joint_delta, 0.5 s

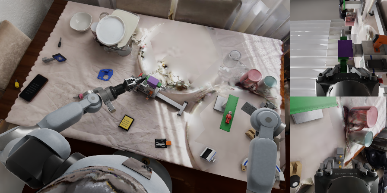R joints -45 54 10 91 -67 -28 -67, 611 -417 113, 60 -30 -74, 76 -10 65, 49. L joints 89 -47 -16 -97 61 -13 -25, 477 182 145, 82 -57 1, 1 0 -100, 18. Camera 100 -12 1011, 31 16 -94, 46 -89 0

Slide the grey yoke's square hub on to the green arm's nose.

R517540520441446520491499 L500500500500500500500482
